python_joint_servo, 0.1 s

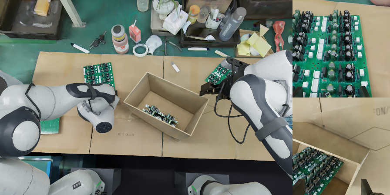R joints 24 -27 -25 -142 9 116 3, 410 -249 305, 0 33 -94, -11 -94 -33, 78. L joints 35 28 -41 -146 143 137 -149, 508 261 15, 70 18 -69, 25 -97 -1, 79. Camera 164 7 1073, 28 1 -96, 4 -100 0
right.servo_j([0.416, -0.476, -0.434, -2.475, 0.163, 2.025, 0.058])
right.gripper.move(0.078)
left.servo_j([0.616, 0.487, -0.710, -2.550, 2.492, 2.394, -2.595])
left.gripper.move(0.079)

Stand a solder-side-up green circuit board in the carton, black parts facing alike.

right.servo_j([0.452, -0.514, -0.714, -2.530, 0.213, 2.185, -0.501])
left.servo_j([0.616, 0.509, -0.709, -2.548, 2.529, 2.367, -2.610])
left.gripper.move(0.078)
